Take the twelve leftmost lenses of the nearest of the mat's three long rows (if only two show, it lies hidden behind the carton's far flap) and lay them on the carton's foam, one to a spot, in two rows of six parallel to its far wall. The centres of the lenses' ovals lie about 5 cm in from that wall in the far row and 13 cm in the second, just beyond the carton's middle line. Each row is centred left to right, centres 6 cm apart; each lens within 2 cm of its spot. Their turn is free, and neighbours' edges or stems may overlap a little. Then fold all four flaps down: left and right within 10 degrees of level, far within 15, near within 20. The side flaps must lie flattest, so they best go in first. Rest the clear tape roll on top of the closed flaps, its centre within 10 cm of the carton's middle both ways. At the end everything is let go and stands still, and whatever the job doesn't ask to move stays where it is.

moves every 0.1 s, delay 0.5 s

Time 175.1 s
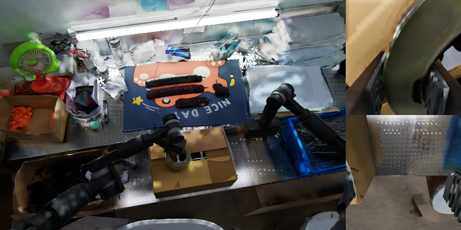C561 R591767359502599487599500516073e657699317 L490780350495599490590500457024e423736318

hold
hold
hold
hold
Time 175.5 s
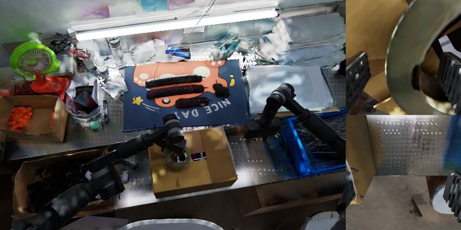C561 R591767359502599487599500516073e657699317 L490780350496599490590500457056e423735318

hold
hold
L497484501e498492506
L491450500e493473519
L486424500e489458527
L487434502e490462522
L493469504e495481511
L498493502
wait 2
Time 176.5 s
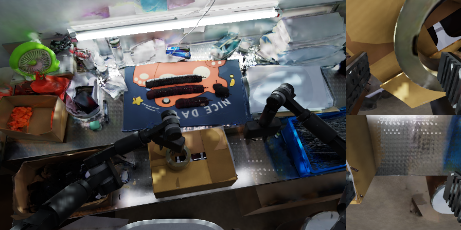C561 R591767359502599487599500516073e657699317 L487763348495599489590499457056e421730322

hold
hold
hold
hold
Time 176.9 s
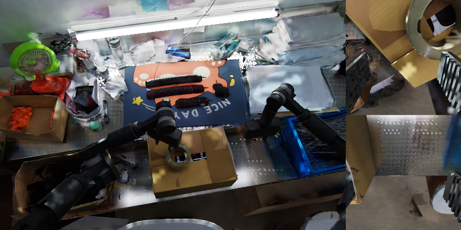C561 R591767359502599487599500516073e657699317 L486755349496599490590499457056e419723326

hold
hold
hold
hold
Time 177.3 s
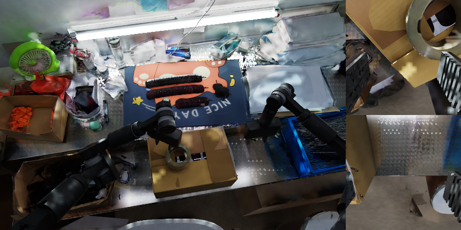C561 R591767359502599487599500516073e657699317 L486755349496599490590499457056e419723326

hold
hold
hold
hold
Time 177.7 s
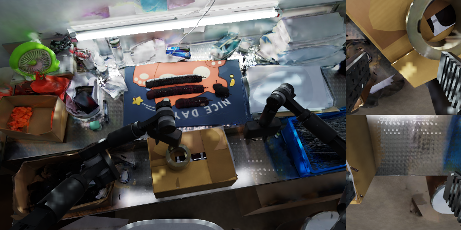C561 R591767359502599487599500516073e657699317 L486755349496599490590499457056e419723326

done
